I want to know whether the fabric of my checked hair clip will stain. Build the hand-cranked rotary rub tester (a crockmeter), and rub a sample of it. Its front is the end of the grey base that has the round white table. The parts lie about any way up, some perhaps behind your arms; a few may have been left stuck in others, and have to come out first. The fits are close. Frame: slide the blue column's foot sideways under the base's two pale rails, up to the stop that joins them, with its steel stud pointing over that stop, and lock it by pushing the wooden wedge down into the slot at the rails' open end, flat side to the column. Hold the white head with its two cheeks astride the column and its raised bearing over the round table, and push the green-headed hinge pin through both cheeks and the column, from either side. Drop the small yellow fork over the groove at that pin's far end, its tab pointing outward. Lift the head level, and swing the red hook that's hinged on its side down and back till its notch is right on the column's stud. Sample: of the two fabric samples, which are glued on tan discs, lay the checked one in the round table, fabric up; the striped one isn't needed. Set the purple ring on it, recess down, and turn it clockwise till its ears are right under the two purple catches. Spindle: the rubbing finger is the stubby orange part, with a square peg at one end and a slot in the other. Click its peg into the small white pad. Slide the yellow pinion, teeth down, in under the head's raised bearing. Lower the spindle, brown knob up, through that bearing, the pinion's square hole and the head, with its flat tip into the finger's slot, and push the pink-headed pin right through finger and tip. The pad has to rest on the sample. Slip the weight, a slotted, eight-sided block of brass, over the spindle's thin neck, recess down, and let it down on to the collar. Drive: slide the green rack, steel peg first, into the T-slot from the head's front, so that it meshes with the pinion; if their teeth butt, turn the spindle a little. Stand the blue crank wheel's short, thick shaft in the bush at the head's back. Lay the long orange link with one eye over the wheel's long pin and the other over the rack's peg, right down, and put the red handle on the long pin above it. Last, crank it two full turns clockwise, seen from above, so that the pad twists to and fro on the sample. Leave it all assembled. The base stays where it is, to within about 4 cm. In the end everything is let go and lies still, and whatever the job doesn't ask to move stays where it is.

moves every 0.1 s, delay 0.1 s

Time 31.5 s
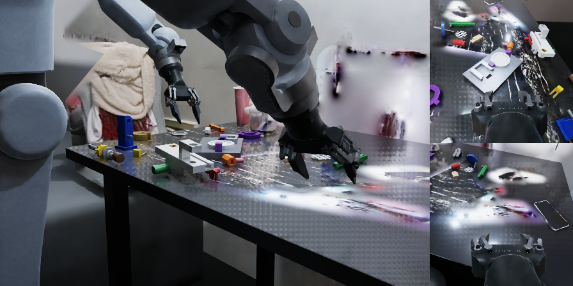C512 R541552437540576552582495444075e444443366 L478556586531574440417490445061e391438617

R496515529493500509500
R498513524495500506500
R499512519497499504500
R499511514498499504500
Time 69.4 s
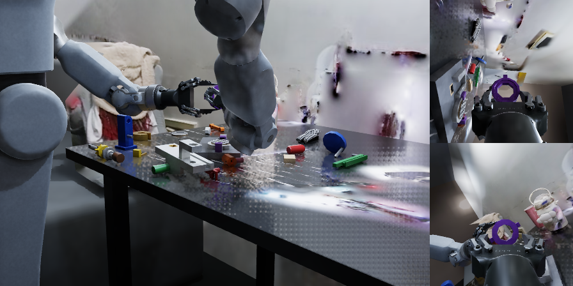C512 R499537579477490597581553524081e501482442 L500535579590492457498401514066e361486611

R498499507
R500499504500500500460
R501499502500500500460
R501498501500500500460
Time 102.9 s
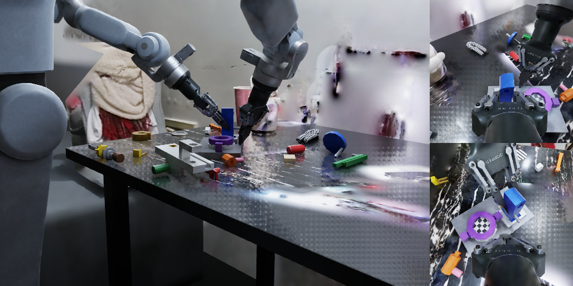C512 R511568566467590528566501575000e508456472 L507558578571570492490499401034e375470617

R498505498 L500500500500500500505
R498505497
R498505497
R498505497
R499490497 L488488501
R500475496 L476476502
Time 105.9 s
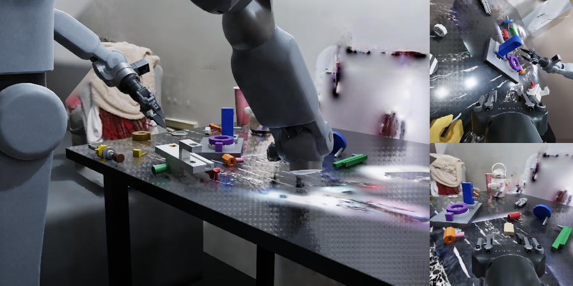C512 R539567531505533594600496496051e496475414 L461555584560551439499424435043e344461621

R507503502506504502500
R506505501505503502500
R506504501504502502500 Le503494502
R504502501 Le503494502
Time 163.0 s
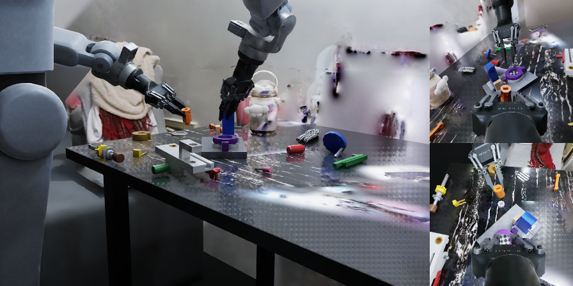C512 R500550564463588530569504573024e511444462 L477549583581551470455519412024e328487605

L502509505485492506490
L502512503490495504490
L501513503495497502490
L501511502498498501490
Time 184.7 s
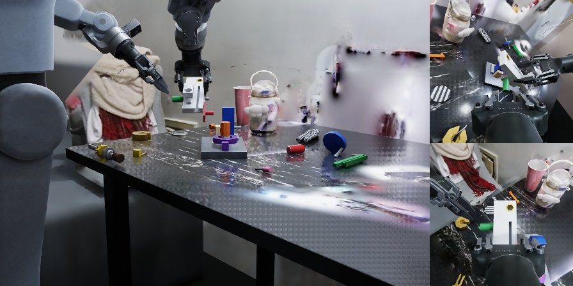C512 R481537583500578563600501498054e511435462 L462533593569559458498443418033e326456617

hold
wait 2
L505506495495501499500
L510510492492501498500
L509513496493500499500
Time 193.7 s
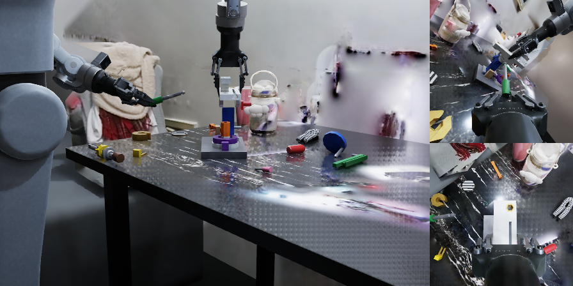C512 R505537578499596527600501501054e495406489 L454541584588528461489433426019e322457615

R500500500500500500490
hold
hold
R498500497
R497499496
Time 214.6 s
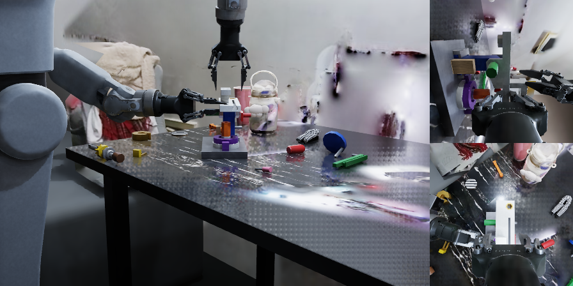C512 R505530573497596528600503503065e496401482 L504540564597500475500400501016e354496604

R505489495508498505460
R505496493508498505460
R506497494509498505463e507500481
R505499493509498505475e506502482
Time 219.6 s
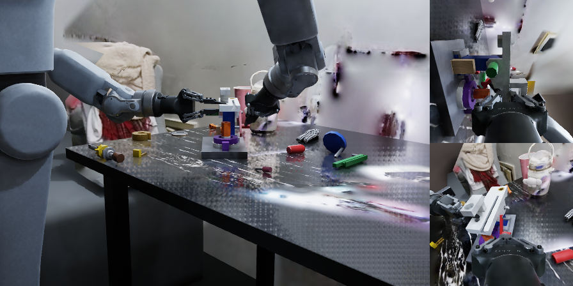C512 R515554564465560572594523526000e512440458 L504540564597499475499400501016e354496604

R500506505
R500505506
R500505507
R500505508
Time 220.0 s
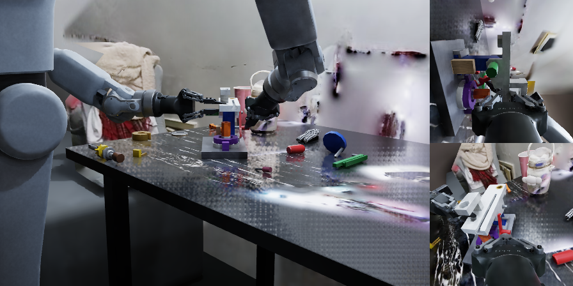C512 R515556566465561571594523526000e512443460 L504540564597499475499400501016e354496604

R500505508
R500505508
R500504508
R499503508
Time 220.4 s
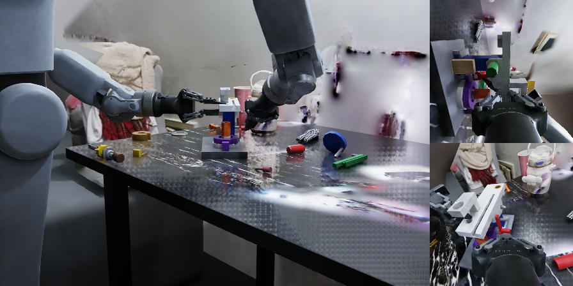C512 R515558568465561571594523526000e511444463 L504540564597499475499400501016e354496604

R499502508
R500501507
R500500507
R501499508
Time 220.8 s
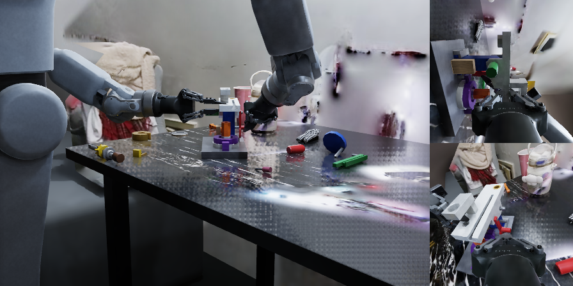C512 R515559571465561571594523526000e511446465 L504540564597499475499400501016e354496604

R500499508
R500499505
R500499502
hold
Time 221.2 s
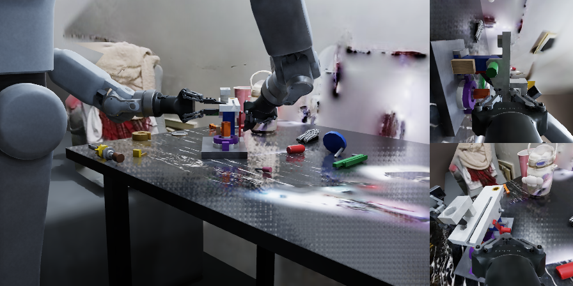C512 R514559573465561571594523526000e511446466 L504540564597499475499400501016e354496604

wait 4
R501499503
R500499505500500499500
R500499506 L501499500499500500490
R500498505
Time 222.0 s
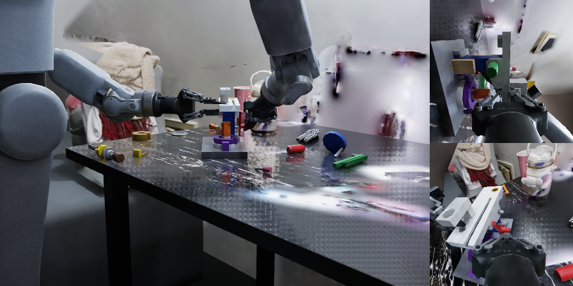C512 R514559574466561571594523526000e510446467 L504540564597499475499400501016e354496604

R500498505
R500498505
R500498505 L500499500499500500490
R500497506
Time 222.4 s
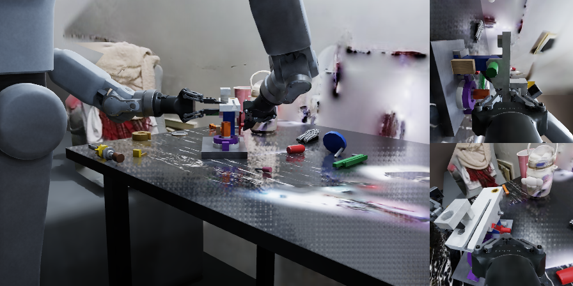C512 R514559575466561571594523526000e510447468 L504540564597499475499400502016e354496604

R500496507
R500496508
R500495509
R500494509
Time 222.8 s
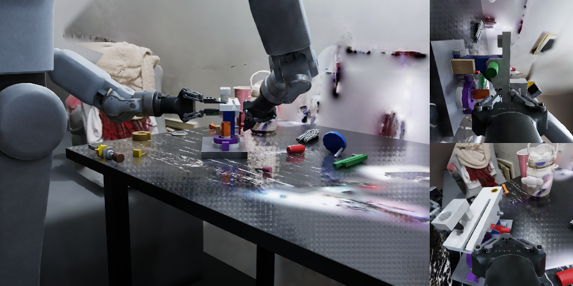C512 R515560576466562570594523526000e510447469 L504540564597499475499400502016e354496604

R500492509
R500492510
R500492510
R500492509
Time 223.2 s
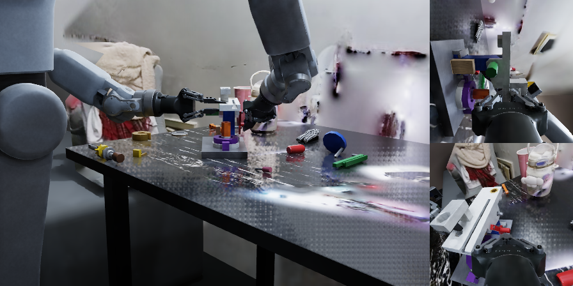C512 R514559577465562571594523526000e510447470 L504540564597499475499400502016e354496604

R500495505
R501496503
R501496503
R501496503
R501496503
R501496503
R501499498 L500501499501500499490
R502502493499501500500 L500501499503500499490
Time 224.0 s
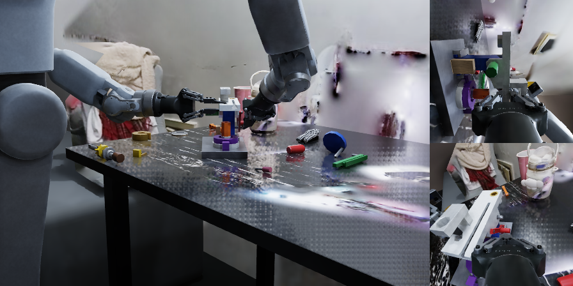C512 R514558578465561571594523526000e510446470 L504540564597499475499400502016e354496604

R504499490
R504497489
R504498488
R501501491
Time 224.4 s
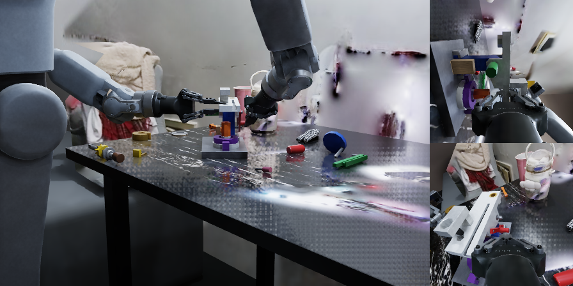C512 R516556576466561571594523525000e510445468 L504540564597499475499400500016e354496604

R501503491
R501503489
R502502487
R502502487
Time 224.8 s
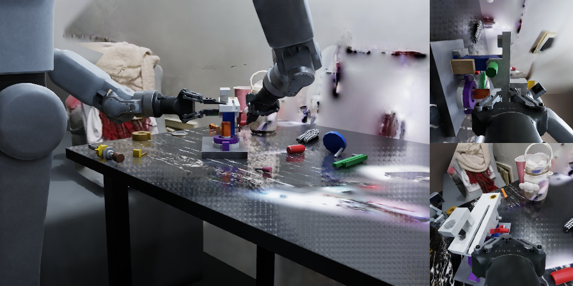C512 R517554575466561572594522525000e511443466 L504540564597499475499400500016e354496604

R500504489
R499506491
R499507493
R499507493
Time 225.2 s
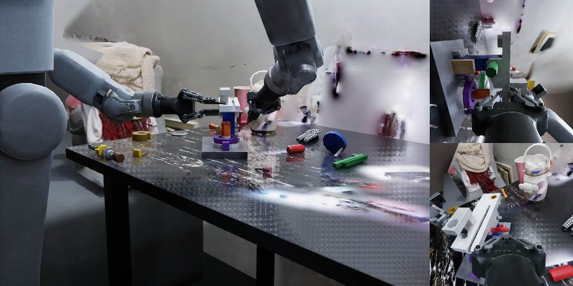C512 R517553574466561572594523525000e511442465 L504540564597499475499400500016e354496604

R499507493
R500507493
R500507493
R499507493
R499507493
R500507493
R500507493
R500507493
R500507493
R500507493
R500506494
R499504496
R499502498
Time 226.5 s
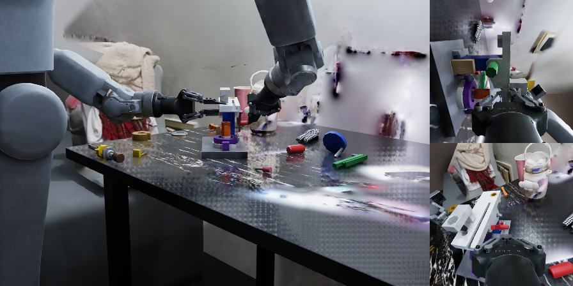C512 R517554572466562571594523525000e511443465 L504540564597499475499400500016e354496604

hold
hold
L500500500500500500516
L500500500500500500516
L500501500500500500514
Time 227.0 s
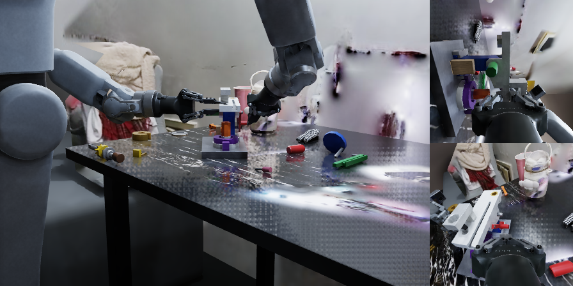C512 R517555572466562571594523525000e511443465 L504540564597499475498400500022e354496604

hold
hold
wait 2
R504493488503497501500 L485501503
R508486476505493503500 L471501507
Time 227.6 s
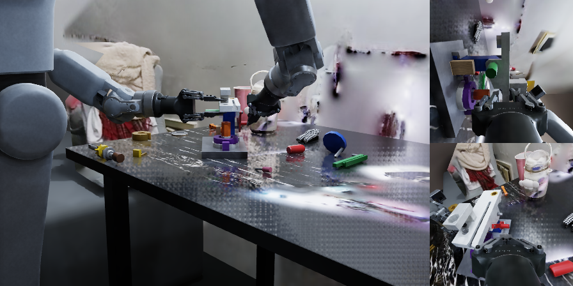C512 R516554571465561571594523526000e511443464 L503540564597498475498400500031e353496604

R513489479503495502500 L474502506
R507494485506493503536 L476499501502500502500
R497495486510489505536 L472496502504500504500
R496501484511489505529 L479497501508500509500
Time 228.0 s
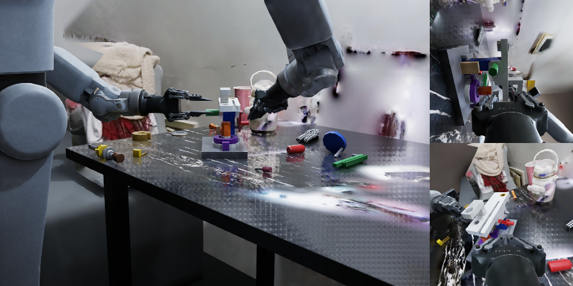C512 R517549562451551570587526542025e511448461 L490540568597503476502400496031e344490607

R493500485512489504510 L492493495512500511500
R487500486513489504500 L499486492513500510500e489483508
R483500485513490503500 L498488492513500511500e491486506
R477502484512490502500e494530492 L498488494512501511500
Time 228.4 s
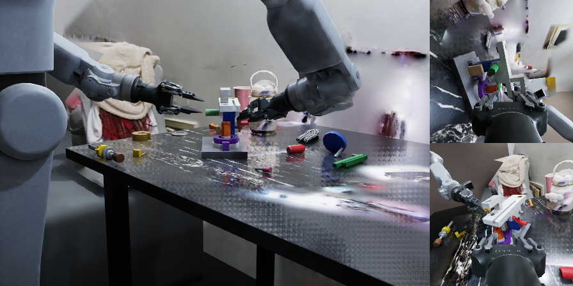C512 R511549555436535568577521561035e509460460 L488541568595525480520405477031e339482611

R472501484512489502500e493528490 L498487495512502510500
R482499491509494502500 L499490496508501506500
R480502493507495500500 L498493494506501505500
R472502490507492499500 L497497496508502508500
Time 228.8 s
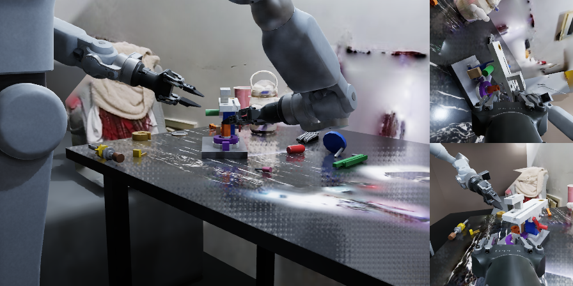C512 R501549550428526564569513572035e507468458 L487538567591539483531412464031e339478614

R466504488507490500500 L499493497508502508500
R465506492505491500500e496514492 L499492496508502508500
R464508495504491499500e496513491 L497494495508503508500
R465504498505492499500 L498493495508503508500
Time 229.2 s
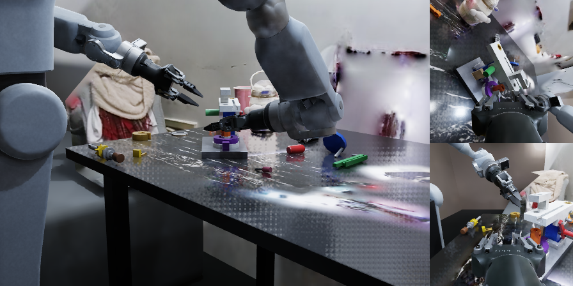C512 R487552545420523555558506581035e507471457 L487536567585552487540422452031e342475616

R466507499503491498500 L498495496508503508500
R464510500501490497500 L499494495508504508500
R464510503501490497500e496509503 L498495496508504509500e514501502
R465511504501491497500e495513502 L498494496508504509500e516501501
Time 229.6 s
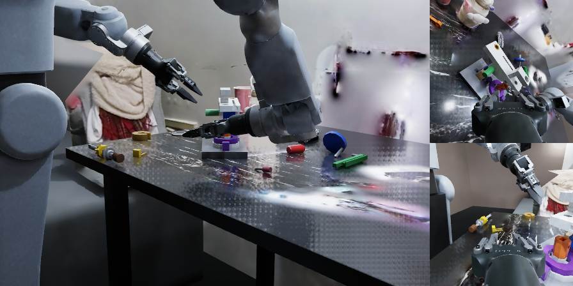C512 R475556545415525546548503588035e506473458 L486535567578562490547433443031e347473617

R466511509501493497500 L499492496507504508500
R468511507500493497500 L500493497506503507500
R479506505500495499500 L500495498504502504500
R485506504500497499500e495511500 L500497497
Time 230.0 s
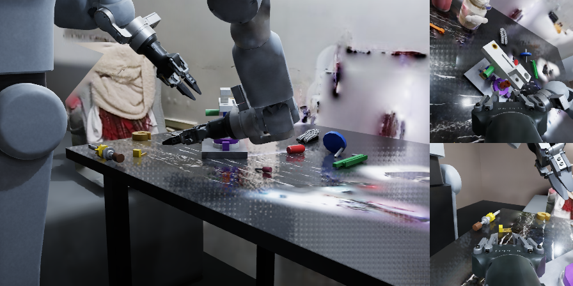C512 R462561547411529536538500593035e504476460 L485533566569572494551445434031e354473618

R485507504499498499500e494513497 L499500498
R484504507500499500500 L499500498
R487503505 L499500498
R489503504500498500500 L499500498
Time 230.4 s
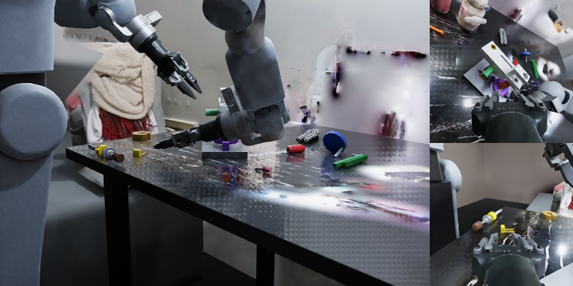C512 R457564549411531534536500593035e503479461 L485533566569572494551445434031e355473618

R491504502e495510499 L499500498
R492504503e495511497
R493502504501500500500
R494502502
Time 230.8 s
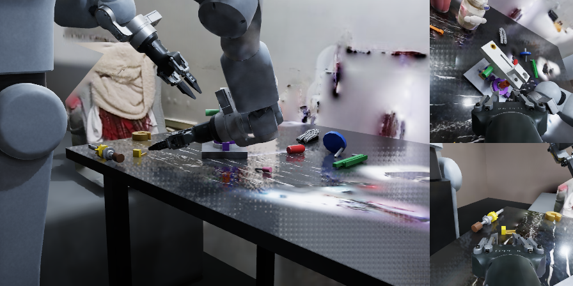C512 R454566549411532532534500594035e501482461 L485533565569572494551445434031e355473618

R493501502
R495501501
R497501500
hold
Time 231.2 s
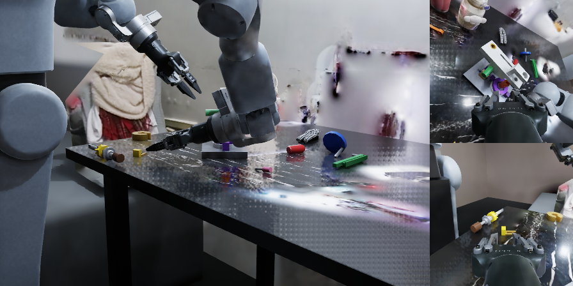C512 R452566550411532532534500594035e501482461 L485533565569572493551445434031e355473618

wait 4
R493503502500499500500
R487506504
R486505504499499501500
R488504503
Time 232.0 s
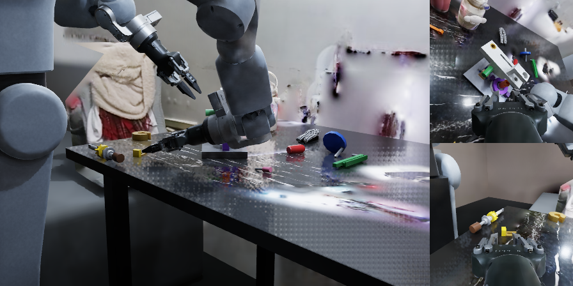C512 R449567551410532531533500594035e500483463 L485533565569572493551445434031e355473618

R491503503e494511498
R492503502e494512495
R493500504
R496500503
